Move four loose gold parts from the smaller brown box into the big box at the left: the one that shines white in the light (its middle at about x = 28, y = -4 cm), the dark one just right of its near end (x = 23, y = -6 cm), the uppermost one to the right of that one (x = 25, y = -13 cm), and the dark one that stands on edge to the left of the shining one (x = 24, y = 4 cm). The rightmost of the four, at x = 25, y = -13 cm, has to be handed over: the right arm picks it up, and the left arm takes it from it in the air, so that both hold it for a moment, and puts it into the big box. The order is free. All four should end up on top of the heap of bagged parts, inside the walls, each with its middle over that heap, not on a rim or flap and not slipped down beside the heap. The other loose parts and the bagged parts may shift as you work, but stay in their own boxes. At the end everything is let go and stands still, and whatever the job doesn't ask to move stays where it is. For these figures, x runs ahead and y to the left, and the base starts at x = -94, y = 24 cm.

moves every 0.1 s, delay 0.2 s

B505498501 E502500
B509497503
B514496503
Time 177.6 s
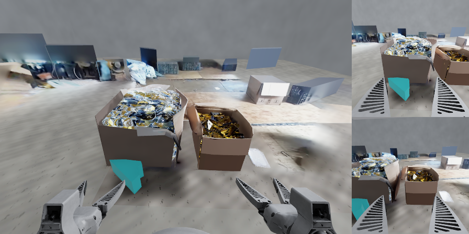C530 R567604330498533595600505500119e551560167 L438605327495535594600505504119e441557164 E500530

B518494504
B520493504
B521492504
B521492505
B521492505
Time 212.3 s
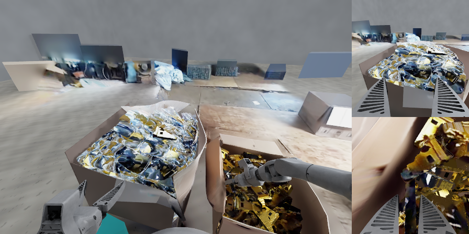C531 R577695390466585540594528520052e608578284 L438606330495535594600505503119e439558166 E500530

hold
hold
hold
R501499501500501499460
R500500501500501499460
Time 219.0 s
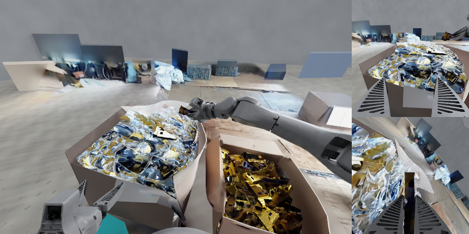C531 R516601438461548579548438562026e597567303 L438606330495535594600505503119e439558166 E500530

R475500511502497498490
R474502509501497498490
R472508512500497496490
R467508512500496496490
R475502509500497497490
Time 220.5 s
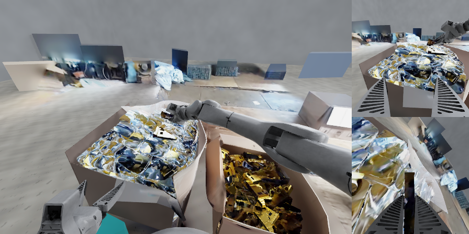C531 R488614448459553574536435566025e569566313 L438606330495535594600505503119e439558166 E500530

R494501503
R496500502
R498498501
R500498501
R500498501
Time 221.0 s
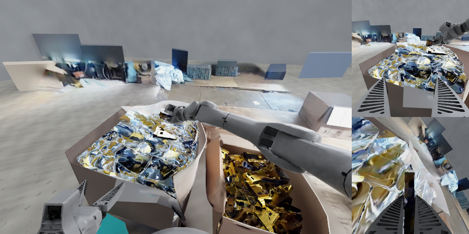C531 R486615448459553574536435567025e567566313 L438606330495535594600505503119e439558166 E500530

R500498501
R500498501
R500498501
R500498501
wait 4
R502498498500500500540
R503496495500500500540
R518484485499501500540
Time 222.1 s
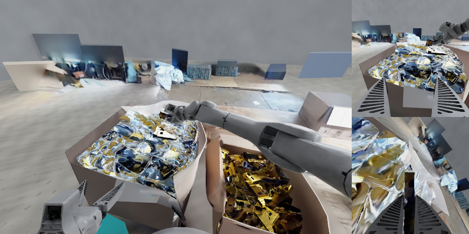C531 R486614448459553575536434566028e568566313 L438606330495535594600505503119e439558166 E500530

R531473475499502500540
R544472476499509503531
R550477480498515506515
R545490481496515506500
R538498481496512505500
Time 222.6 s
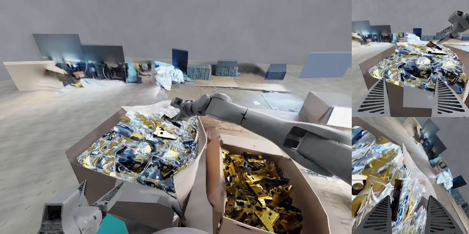C531 R497600441463550578543435562095e582566311 L438606330495535594600505503119e439558166 E500530

R534500482496511505500
R523504488496507503500e503512491
R522507487496507504500e503512491
R528506484495508506500
R534506482495509506500
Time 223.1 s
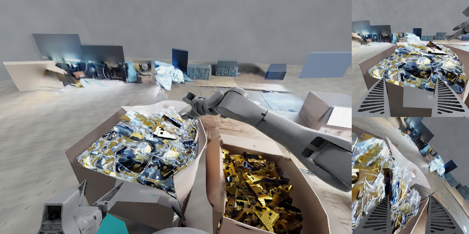C531 R514594435473550582560442555096e588571306 L438606330495535594600505503119e439558166 E500530

R525507486496507504500
R523513484495506504500
R530511483494507506500
R534514481493508506500
R523514485495505504500
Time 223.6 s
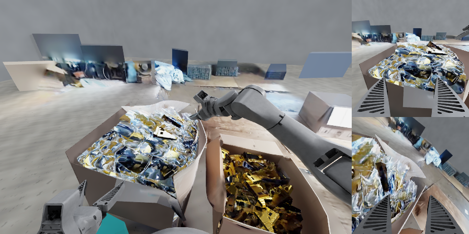C531 R528593429479552583573452549096e591575301 L438606330495535594600505503119e439558166 E500530

R522516485494505504500e511504490
R529516483493506506500e513503489
R535515483494507506500
R523516485495505504500
R521520484494504503500
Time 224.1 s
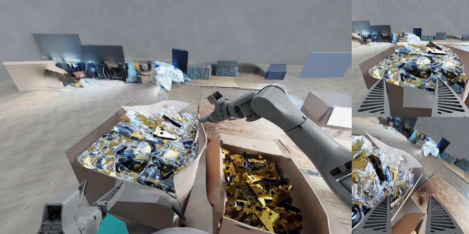C531 R540595424482557580582463544096e595577296 L438606330495535594600505503119e439558166 E500530

R526519483493505505500e515499489
R530522481492506506500e519497487
R526514488495505504500
R523517487495504503500
R525521484493505504500
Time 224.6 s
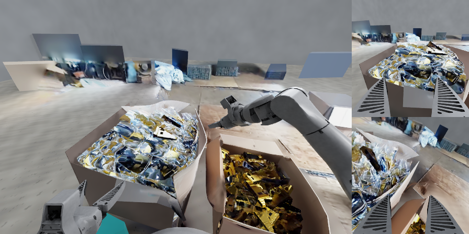C531 R555602416484563576589475539096e602579290 L438606330495535594600505503119e439558166 E500530

R529525481492506505500e517495487
R520521485494504504500e519491488
R525518489495504502500
R525522485493505503500
R527524482492505504500
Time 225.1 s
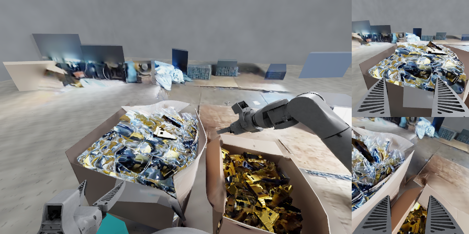C531 R566609410486568571593485533096e608577284 L438606330495535594600505503119e439558166 E500530

R519521485494503503500e518489488
R518522485494503502500e520486487
R527521486494505502500
R528525484493506502500
R518520487495504502500
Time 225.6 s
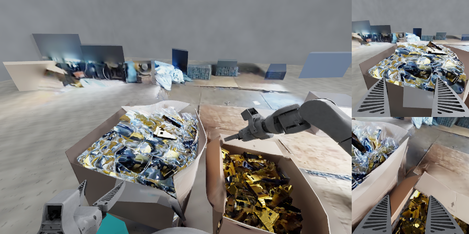C531 R577618404487575565596493528096e615574279 L438606330495535594600505503119e439558166 E500530

R516521487495503502500e515487489
R519525484494503502500e517484488
R529521487494505501500
R518517489496504501500
R514522486495503501500
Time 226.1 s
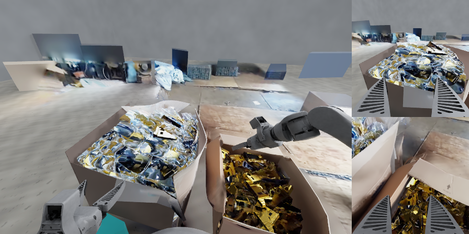C531 R586628398488580559597498522096e620571274 L438606330495535594600505503119e439558166 E500530

R517527484494503501500e506496492
R520530482494503500500e506496491
R515517490497503500500
R514521488497503500500
R516527485496503500500
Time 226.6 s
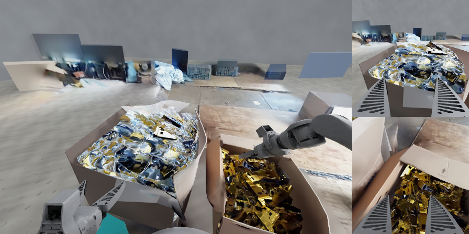C531 R596639392491584553599500517096e622569271 L438606330495535594600505503119e439558166 E500530

R519532482495503499500
R513524487496502499500
R512523487496502499500
R514528485496502499500
R515533483496502499500
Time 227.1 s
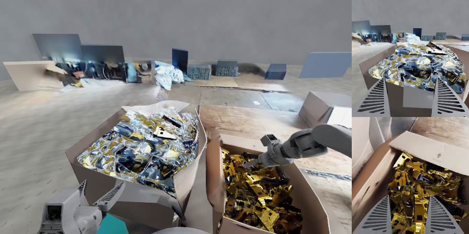C531 R604651386495588548599499511096e622570268 L438606330495535594600505503119e439558166 E500530

R510524487497502499500
R509524487498502499500
R512530485498502498500
R514534482497501497500
R509525486498501498500
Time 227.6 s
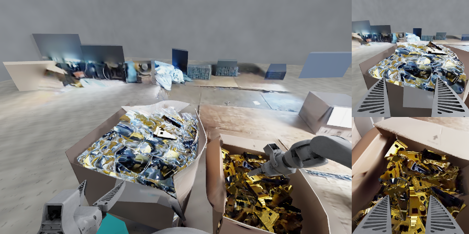C531 R610662382499589545600497508096e622572265 L438606330495535594600505503119e439558166 E500530

R506521489
R506521489e496509493
R505519489e495509494
R502518489
R502514492
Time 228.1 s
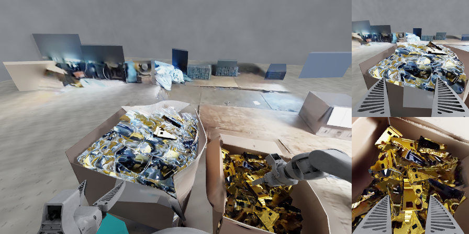C531 R616674376503590543600493507096e621575262 L438606330495535594600505503119e439558166 E500530

R502511494
R502510494499500500500
R501509494
R501508495
R501508494
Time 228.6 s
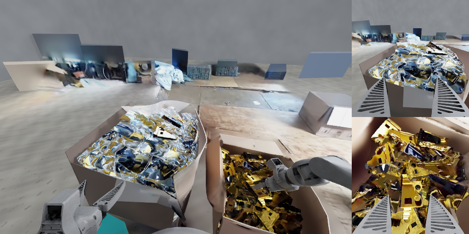C531 R618679374503590543600493507096e621577260 L438606330495535594600505503119e439558166 E500530

R501508494
R501507495
R500505496
R499503497
R499503497
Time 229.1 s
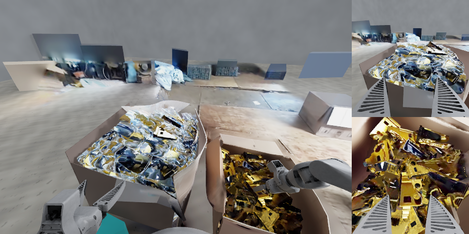C531 R618681373503590543600493507096e620578259 L438606330495535594600505503119e439558166 E500530

R499503497
R499503497
R499502498
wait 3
R501511505499499499500
R502520510499497499500
R500516515
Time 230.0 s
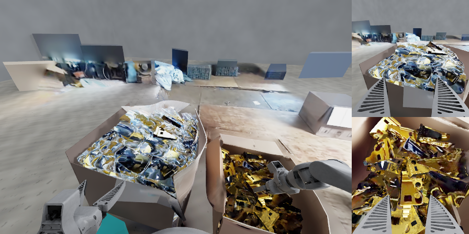C531 R619683372503591542599493507096e620578259 L438606330495535594600505503119e439558166 E500530

R500504514
R499504511
R500507509
R499507509
R499505509
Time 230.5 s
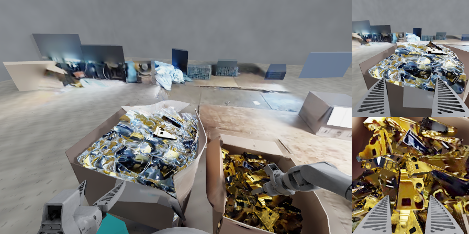C531 R619691375502591541599493510096e616582264 L438606330495535594600505503119e439558166 E500530

R499504507
R500503507
R500503506
R500502507
R499503506500499500500
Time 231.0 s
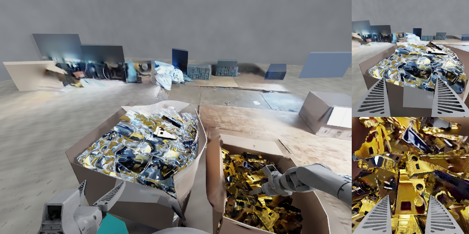C531 R619695377502591541599493510096e613584266 L438606330495535594600505503119e439558166 E500530

R499501504
R500500503
hold
hold
hold
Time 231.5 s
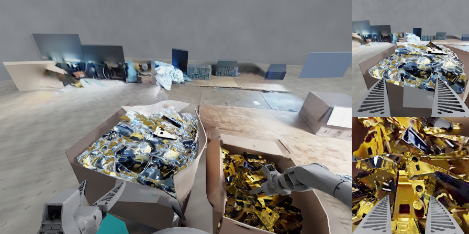C531 R619696378502591541599493510096e612584268 L438606330495535594600505503119e439558166 E500530

hold
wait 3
R499499501501500500460
R499499501501500500460
R500499501500500500460
R500499501500500501460
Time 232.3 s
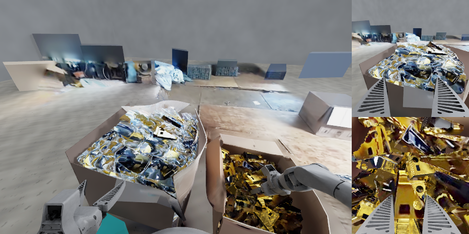C531 R619696378502591541599493511078e612584268 L438606330495535594600505503119e439558166 E500530

R500499501500500501460
R500482498
R500464497
R502459493499500499490
R502461490
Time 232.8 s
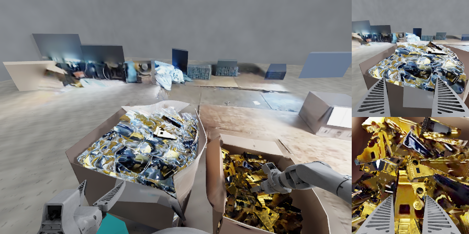C531 R618690379501591542599494510077e614583267 L438606330495535594600505503119e439558166 E500530

R502479492
R502496494
R500502496
R500501498
R500501498
